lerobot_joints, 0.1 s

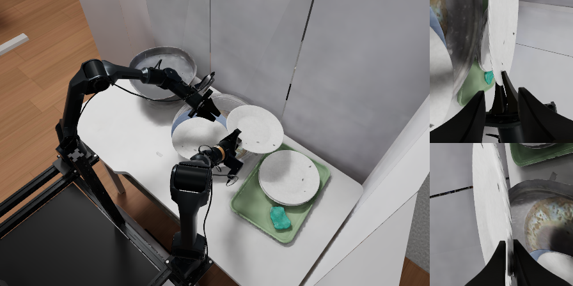R joints 32 99 -40 54 -36 66, 405 -163 160, 88 3 -47, -47 15 -87, 6. L joints -22 120 -84 -81 48 9, 414 -43 205, 19 -88 -44, 28 -38 88, 30. Camera -173 -561 1198, 42 37 -83, 66 -75 0
{"right_j1.pos": 32.1, "right_j2.pos": 98.8, "right_j3.pos": -40.2, "right_j4.pos": 53.7, "right_j5.pos": -36.0, "right_j6.pos": 66.5, "right_grip.pos": 6, "left_j1.pos": -22.0, "left_j2.pos": 119.9, "left_j3.pos": -84.1, "left_j4.pos": -81.1, "left_j5.pos": 47.8, "left_j6.pos": 9.0, "left_grip.pos": 30}

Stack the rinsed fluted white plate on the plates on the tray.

{"right_j1.pos": 29.6, "right_j2.pos": 98.5, "right_j3.pos": -38.1, "right_j4.pos": 54.8, "right_j5.pos": -38.1, "right_j6.pos": 66.1, "right_grip.pos": 0, "left_j1.pos": -21.8, "left_j2.pos": 112.2, "left_j3.pos": -81.9, "left_j4.pos": -66.8, "left_j5.pos": 47.7, "left_j6.pos": 1.8, "left_grip.pos": 30}
